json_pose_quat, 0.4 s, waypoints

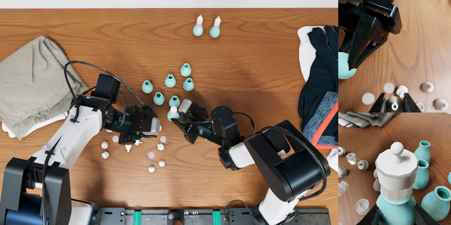R 306 5 71, 48 80 -36, 86 -51 -1, 27. L 239 70 121, -7 -74 -66, -99 10 0, 18. Camera 24 30 908, 33 -1 -94, 0 -100 1
{"right": {"position": [0.306, 0.005, 0.071], "rotation": [0.284, -0.719, -0.403, -0.491], "gripper": 0.027}, "left": {"position": [0.239, 0.070, 0.121], "rotation": [0.304, 0.611, -0.677, 0.276], "gripper": 0.018}}

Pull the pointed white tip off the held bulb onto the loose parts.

{"right": {"position": [0.306, 0.005, 0.070], "gripper": 0.016}, "left": {"position": [0.200, 0.100, 0.071], "rotation": [0.262, 0.653, -0.664, 0.253], "gripper": 0.004}}
